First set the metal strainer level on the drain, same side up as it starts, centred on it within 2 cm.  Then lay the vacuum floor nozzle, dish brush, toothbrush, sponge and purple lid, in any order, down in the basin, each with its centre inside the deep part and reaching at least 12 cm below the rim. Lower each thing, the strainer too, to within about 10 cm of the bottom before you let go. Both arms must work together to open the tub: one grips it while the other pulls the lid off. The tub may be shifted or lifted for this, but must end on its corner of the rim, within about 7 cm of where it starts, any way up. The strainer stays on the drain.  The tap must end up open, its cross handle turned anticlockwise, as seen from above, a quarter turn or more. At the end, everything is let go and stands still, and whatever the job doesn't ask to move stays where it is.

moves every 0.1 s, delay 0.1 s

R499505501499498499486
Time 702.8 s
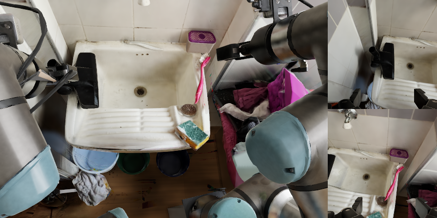C566 R554613335487587547597502523087 L446616310489589545597500523088

R499511501498495499486
R498527503496488497486
R496541505494482495490
R494562507492473492500
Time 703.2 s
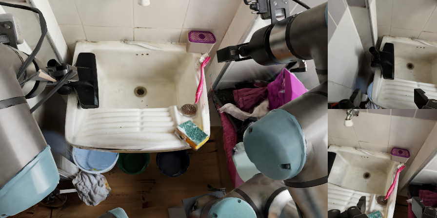C566 R553616335486588545596501527075 L446616310489589545597500523088

R493579509489466490500
R492592510487460489500
R492600511486457488500
R492605511485455488500
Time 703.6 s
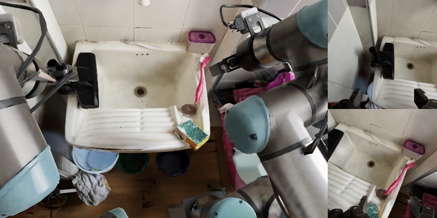C566 R551636338483594531584497555073 L446616310489589545597500523088

R492607511485454487500
R492609511485453487500
R492609510485453487500
R492609510485452487500
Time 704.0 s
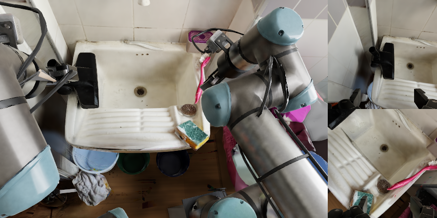C566 R549661341486598513556497583073 L446616310489589545597500523088

R492609510484452487500
R492607510485453487500
R493604510485455487500
R494593509487460489500
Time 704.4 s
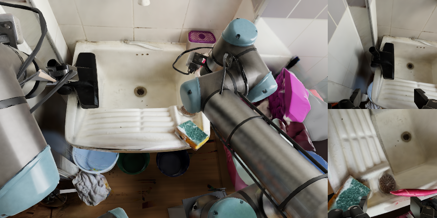C566 R547687343495600497520504598073 L446616310489589545597500523088

R495582508488465490500
R496563506491473492500
R496546505493480494500
R497529504496487496500
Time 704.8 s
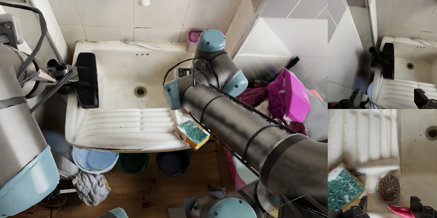C566 R546704345504599488496512599073 L446616310489589545597500523088

R498517503497492498500
R499509502499496499500
R499504501
R499502501
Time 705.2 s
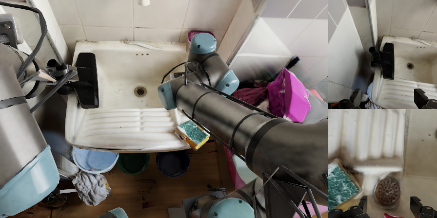C566 R546710345508599485488515598073 L446616310489589545597500523088

hold
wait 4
R501505499
R502511498
R503523495
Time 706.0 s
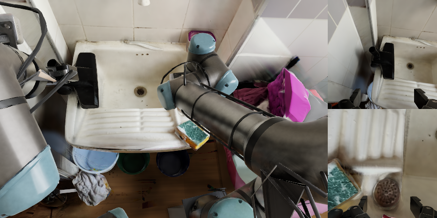C566 R546711346508599486487515598073 L446616310489589545597500523088

R504532493
R504536493
R504536493
R504530495
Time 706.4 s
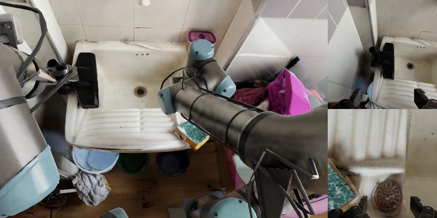C566 R546718344508599486487515598073 L446616310489589545597500523088

R503524496
R502517497
R502513498
R501508498
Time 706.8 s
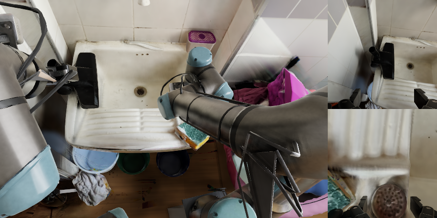C566 R547723343508599486487515598073 L446616310489589545597500523088

R501505499
R501503499
hold
hold
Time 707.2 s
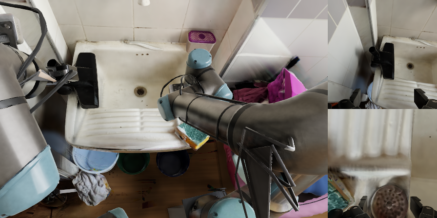C566 R547725343508599486487515598073 L446616310489589545597500523088

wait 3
R500499500
R500499500500500500494
R500499500500500500494
R500499500500500500460
R500498500500500500460
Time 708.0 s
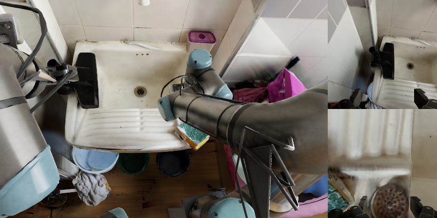C566 R547725343508599486488515598069 L446616310489589545597500523088

R500498500500500500460
R500498501500500500460
R500499501500500500460
R500500501500500500460
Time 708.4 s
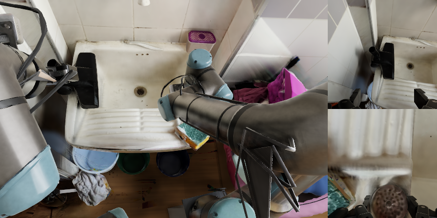C566 R547724343508599485488516598063 L446616310489589545597500523088

R500500501500500500460
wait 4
R499496500
R498491500
R494480502500499500490
R489469505501497501490
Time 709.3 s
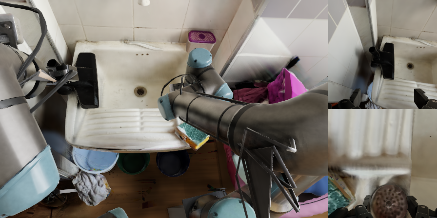C566 R547724343508599485488516598063 L446616310489589545597500523088

R475470521503485502490
R461475537505473503490
R448482553507461504490
R438489565509452504490
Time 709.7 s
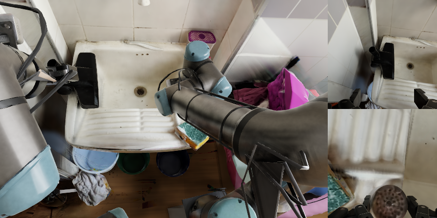C566 R541716349508599489474513596063 L446616310489589545597500523088

R433498570509447504490
R430504572510445504490
R432519567508447504490 L499504503501499500477
R435532561507449504490 L497509507502497500477
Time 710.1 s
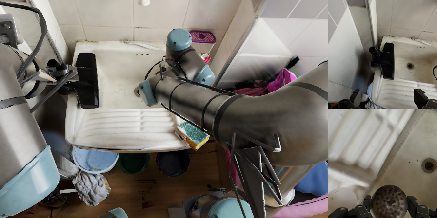C566 R525716366507600500435504576063 L446616310489589545597500523088

R440552552505453503490 L493522516504493500477
R444568545503456502490 L489534525506489500490
R449582539502461501490 L484551537509483501487
R453590535501465501490 L480564547511479501500
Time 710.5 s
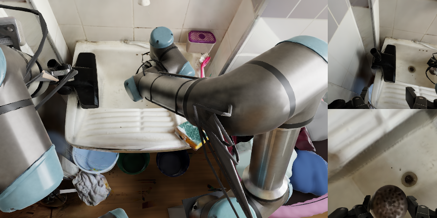C566 R512727377504600505413501549063 L444620313487587547596499528064

R459596533500472501490 L477575555513475501500
R464600533499478501490 L475581559514473501500
R469602533498485501490 L474585561515472501500
R473604533497491501490 L474587561516471501500
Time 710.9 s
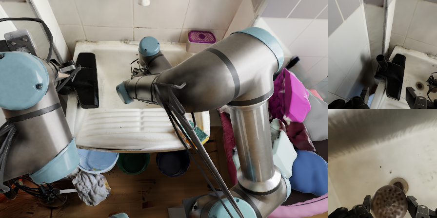C566 R501752386501600506403500524063 L437639328475581553588496548064

R478597529497495500490 L474587561516471501500
R483591526497498500490 L474588561516471501500
R489571518 L475586559516472501500
R493554511 L475585558516472501500
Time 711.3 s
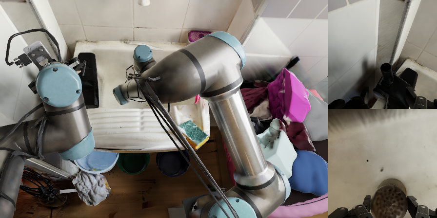C566 R496772393501600504402500520063 L431657342462575555576491565064

R496534506 L478576551514475501500
R498520502 L480568546512478500500
R499510501 L485552535510483500500
R500505500 L489539527507488500500
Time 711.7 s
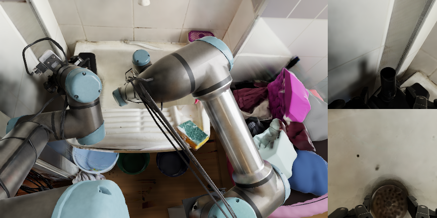C566 R495782395501600503402500520063 L425678356449567553559482579064

R500503500500500500514 L493525517505492500500
R500502500500500500512 L496514510503495500500
R500502500500500500512 L498507506
R500501500500500500512 L499503503
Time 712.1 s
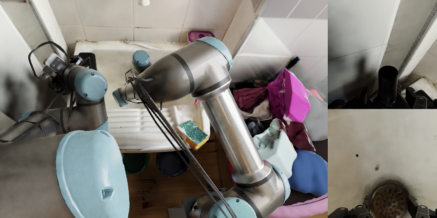C566 R495783395501600503402501520063 L423683359446566553554479582064

R500500500500500500512 L500502502
hold
hold
hold
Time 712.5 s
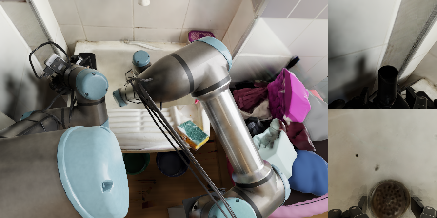C566 R495783395501600503402500520075 L423684360445565552553478582064

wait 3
R500490500 L497504504
R500481499 L493508508500501500500
R503460495500503501500 L486517516
R507442490500507501500 L480524523
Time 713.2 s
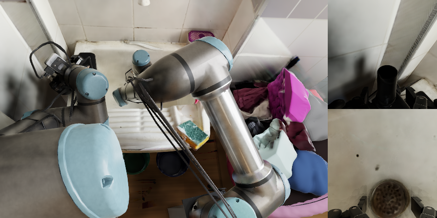C566 R495781395501600503402501520075 L422685361445565553553478582064

R517425478499517501500 L478526524
R526414468499526501500 L479526523
R533407459498533501500 L483521517
R538404454498538501500 L486516513
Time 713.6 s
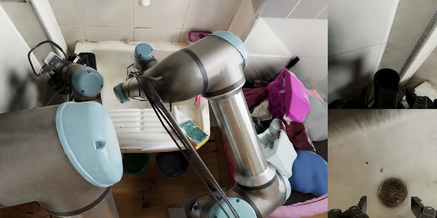C566 R499763390501600502406500535075 L418691367446565553554478582064

R540403449498544501500 L491510508
R541403447498547501500 L494506505
R541403444499552501500 L496503502
R540404442499556501500 L498502501
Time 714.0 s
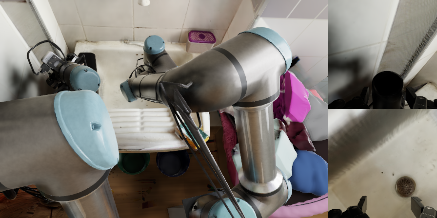C566 R509739378500600500425500566075 L416693369446565553554478582064

R540404441500558500500
R540405440500560500500
R541412437499562500512 L499500500500501500460
R543420433497563500512 L500500500500501500460
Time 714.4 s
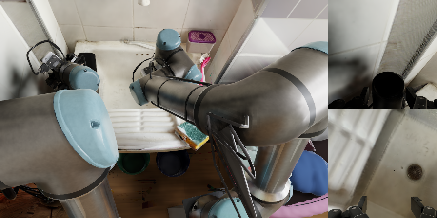C566 R518716364500600500465500594075 L415694369446565553554478582064

R548438426494565502512 L500500500500500500460
R551453419492566503512
R555471412490567504500 L501500499500500500460
R557484408488567505500 L501500499500500500461
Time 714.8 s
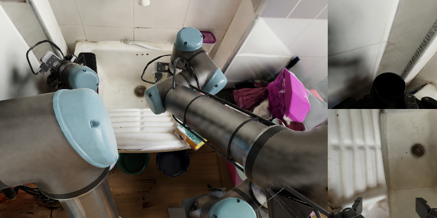C566 R530701346497600496518505598087 L415694369446565553554478581037

R553492414488561505500 L500500499500500500463
R548497421488555505500 L500500499500500500463
R537500438490542504500 L500500500499500500463
R528501453493532503500
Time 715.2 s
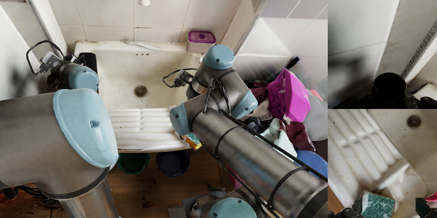C566 R542699326489599489562515577087 L415694369446565553554478581037

R518501470495520502500
R511501482497512501500
R506501491498507501500
R503500495499503500500
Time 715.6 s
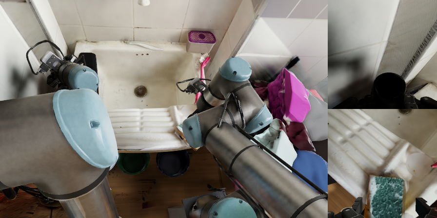C566 R547699319486598488574519565087 L415694369446565553554479582037

R501500498
hold
hold
hold
